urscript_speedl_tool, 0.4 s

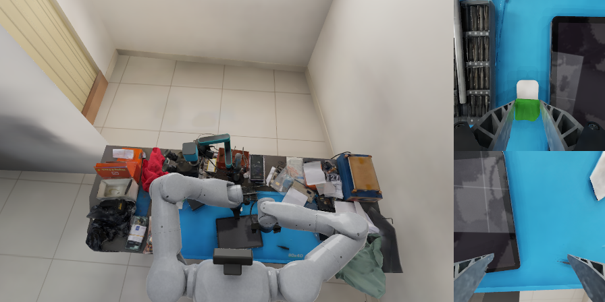R 197 1215 181, 12 97 -20, 99 -11 3, 82. L 52 1233 304, 14 99 1, 11 0 -99, 28. Camera 1273, 0 88 47, 100 0 0

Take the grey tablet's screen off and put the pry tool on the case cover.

speedl(in_tool([-0.140, -0.243, 0.052, 0.18, -0.08, -0.14]), a=5) # right
rq_move(1) # right
speedl(in_tool([0.000, 0.000, 0.000, 0.00, 0.00, 0.00]), a=5) # left
rq_move(253) # left
